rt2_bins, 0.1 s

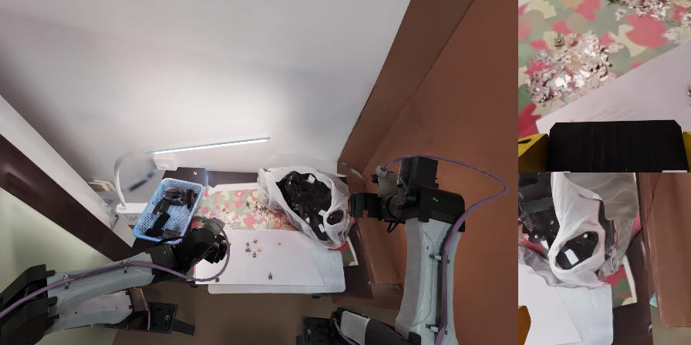R 277 -360 307, 47 -2 -88, -3 -100 0, 94. L 238 105 102, 68 -26 -68, -40 -92 -5, 74. Camera -58 -58 851, 63 4 -78, 8 -100 2

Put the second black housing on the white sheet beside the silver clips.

0 128 128 128 128 128 128 0 125 120 121 128 127 127 83
